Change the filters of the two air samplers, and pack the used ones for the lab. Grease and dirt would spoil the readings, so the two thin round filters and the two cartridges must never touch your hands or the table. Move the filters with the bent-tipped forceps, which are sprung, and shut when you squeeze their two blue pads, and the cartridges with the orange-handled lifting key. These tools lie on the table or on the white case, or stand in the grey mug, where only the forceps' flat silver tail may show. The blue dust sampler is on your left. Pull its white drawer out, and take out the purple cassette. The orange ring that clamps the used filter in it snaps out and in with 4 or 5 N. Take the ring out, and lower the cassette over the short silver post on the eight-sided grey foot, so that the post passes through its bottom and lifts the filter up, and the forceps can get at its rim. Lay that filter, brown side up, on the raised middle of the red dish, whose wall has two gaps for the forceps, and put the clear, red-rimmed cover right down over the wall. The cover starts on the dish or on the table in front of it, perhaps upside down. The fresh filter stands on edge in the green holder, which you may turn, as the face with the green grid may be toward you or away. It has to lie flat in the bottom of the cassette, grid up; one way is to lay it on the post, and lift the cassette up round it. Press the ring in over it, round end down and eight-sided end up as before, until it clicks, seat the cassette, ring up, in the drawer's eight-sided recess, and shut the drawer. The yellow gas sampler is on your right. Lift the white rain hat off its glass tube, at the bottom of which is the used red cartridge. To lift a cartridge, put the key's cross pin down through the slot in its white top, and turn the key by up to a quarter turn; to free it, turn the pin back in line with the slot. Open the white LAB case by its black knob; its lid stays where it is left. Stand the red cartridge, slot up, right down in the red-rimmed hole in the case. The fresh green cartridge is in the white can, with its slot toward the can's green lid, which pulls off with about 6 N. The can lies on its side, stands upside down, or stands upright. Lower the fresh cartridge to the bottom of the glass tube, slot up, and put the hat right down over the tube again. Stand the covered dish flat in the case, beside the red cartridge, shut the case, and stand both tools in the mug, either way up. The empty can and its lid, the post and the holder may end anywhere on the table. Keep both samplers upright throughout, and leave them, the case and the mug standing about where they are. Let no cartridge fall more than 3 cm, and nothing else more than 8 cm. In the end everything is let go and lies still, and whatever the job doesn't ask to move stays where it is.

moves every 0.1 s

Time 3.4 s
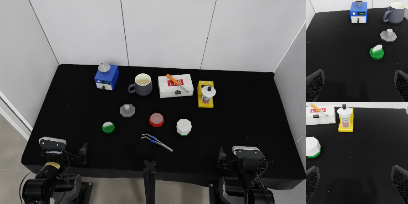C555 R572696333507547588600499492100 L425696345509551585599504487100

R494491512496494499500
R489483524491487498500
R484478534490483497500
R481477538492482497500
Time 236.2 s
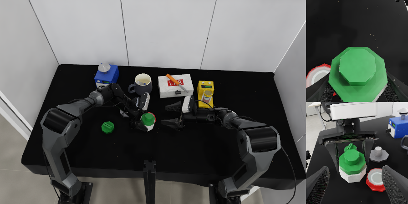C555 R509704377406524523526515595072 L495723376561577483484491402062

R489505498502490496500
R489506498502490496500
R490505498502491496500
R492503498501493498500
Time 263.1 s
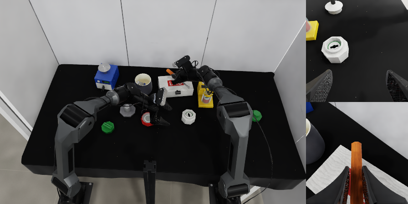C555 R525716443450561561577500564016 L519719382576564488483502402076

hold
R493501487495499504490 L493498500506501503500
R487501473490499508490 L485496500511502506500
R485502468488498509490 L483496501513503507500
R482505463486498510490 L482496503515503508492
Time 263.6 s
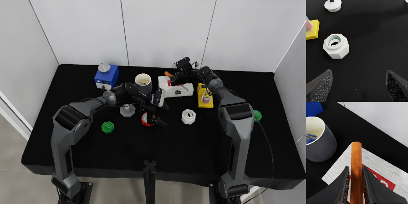C555 R522715436445562555576510564016 L515717382573568492480510403074

R480506461485498511490 L480497503516503509492
R482506465486499510490 L482498503515503508500
R482505463486499511490 L482497503516504508495
R481505460485499511490 L481497502517504508500
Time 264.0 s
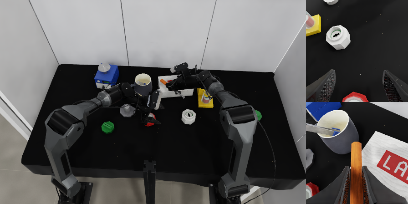C555 R516716425437563546573528562016 L509715382567574500474523406066

R483504464487499510490 L483497502516504508500
R482504463486498511490 L483496503516504508500
R481504461485498512490 L482496503517504509500
R483504465486498510490 L483496503515503508500
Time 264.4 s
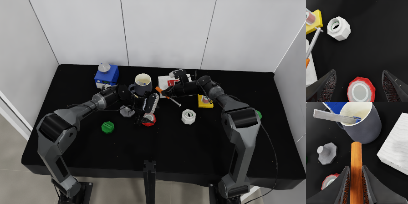C555 R511716415430561537569543559016 L503714382562578508468534411065

R482504463486498510490 L482495504516503508492
R481504461485498511490 L481495504517503508492
R483504464486499511490 L484495504515503507500
R482503462486498511490 L483495504516503507500
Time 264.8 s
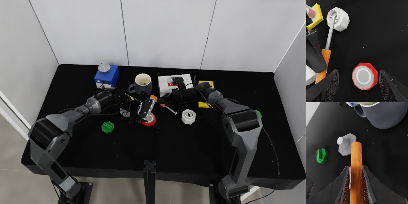C555 R505716403423557527562558553016 L497713382556581518461544419057

R483503463486498511490 L483494505516503507500
R483502465487498510490 L484494504515503506500
R488502476491499507490 L491495505511501504500
R490502480493499506490 L493496504509501503500
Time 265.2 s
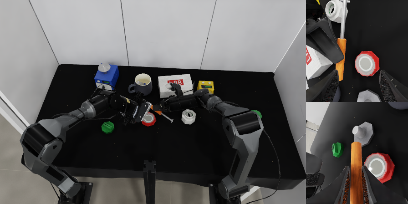C555 R500716393417552520555570545016 L491712382551582527455552428057

R492502481494499505490 L494496504509501503500
R492503480494498505490 L493496504509501503500
R492502482494498505490 L494496504508501503500
R494502485495498504490 L496496504507501502500
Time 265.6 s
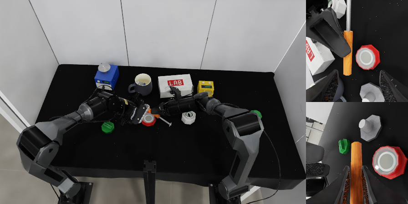C555 R497716388414549516551576540016 L488711382548581532451556433057

R495502487496499504490 L497496503506501502500
R495502487496499503490 L498497503506501501500
R495502487496499503490 L498497503506500501500
R495502487496498503490 L498496504506500501500
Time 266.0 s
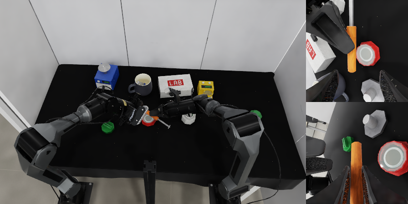C555 R496716385413547515549579538016 L487711382547581535449557436057

R496502489497499503490 L499496504505500501500
R497502492498499502490 L501497504504500500500
R498502494 L502498503
R499502496 L502498503
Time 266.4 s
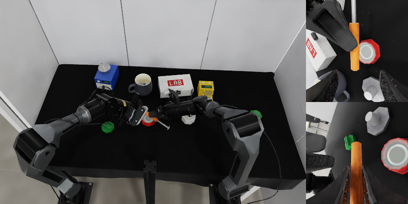C555 R495716384412546514548580537016 L486711383546581537449558437057

R499502496 L502497503
R499502496 L502497502
R500502496 L501498501
R500502497
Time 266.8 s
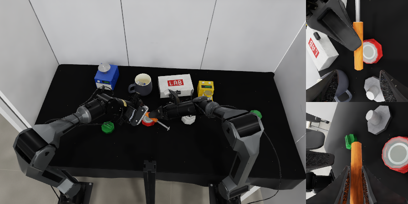C555 R495716383412546513547580537016 L487710383547580538449560438057

R500502499
hold
hold
L506513505500499500473
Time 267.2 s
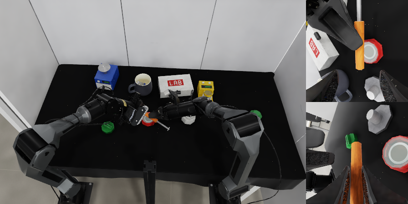C555 R495716383412545513547580537016 L487710383547579539449560438050

L513526511500498500473
L512524510500499500487
L510524509
L509520508
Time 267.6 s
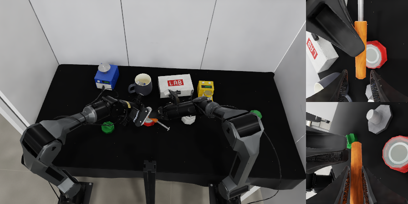C555 R495716383412545513547580537016 L490715386547579540451561438031

L508517507
L507514505
L505510502
L503506501
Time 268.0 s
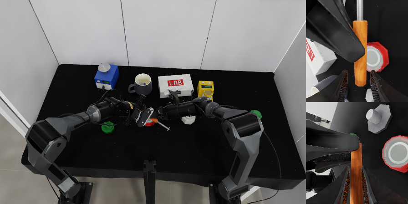C555 R495716383412546513547580537016 L492719388547579540450561438031

L503505500
L502505500
L502505500
L502505500
L501504500499500500479
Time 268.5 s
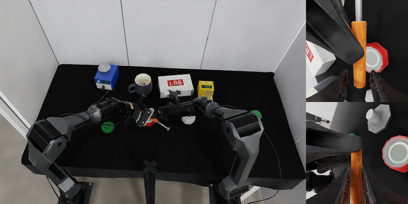C555 R495717383412546513547580537016 L492720388547579540450560438025

L501502500499500500479
L501500500500500500490
L501499501500500500494
L501499501500500499495
